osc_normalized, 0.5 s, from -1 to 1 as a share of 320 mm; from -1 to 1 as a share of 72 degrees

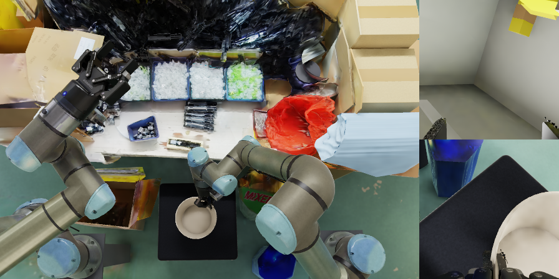R 191 3 -109, -45 -13 -88, -65 72 22, 6. L 434 190 690, 72 -68 16, 69 66 -29, 87. Camera 22 8 1396, 29 0 -96, -1 -100 0

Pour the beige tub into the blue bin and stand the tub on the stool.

[0.002, -0.001, -0.050, 0.001, -0.001, -0.001, 1.00, 0.000, 0.000, 0.000, 0.000, 0.000, 0.000, -1.00]
